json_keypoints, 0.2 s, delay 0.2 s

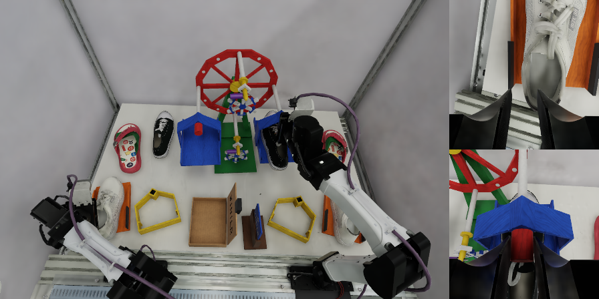R 407 -161 308, 96 9 -27, 9 -100 0, 26. L 129 467 105, 55 25 -80, 24 -96 -14, 28. Camera -127 33 931, 57 0 -82, 3 -100 3
{"right": {"points": [291.4, -171.7, 339.5, 404.5, -138.4, 307.6, 408.7, -184.2, 307.5]}, "left": {"points": [63.6, 436.5, 201.0, 135.3, 444.0, 102.1, 123.7, 490.0, 108.8]}}

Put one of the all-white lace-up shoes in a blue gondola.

{"right": {"points": [291.4, -171.7, 339.6, 405.7, -151.4, 307.7, 407.5, -171.3, 307.7]}, "left": {"points": [69.0, 438.7, 177.2, 140.2, 446.7, 78.1, 128.1, 492.6, 84.6]}}
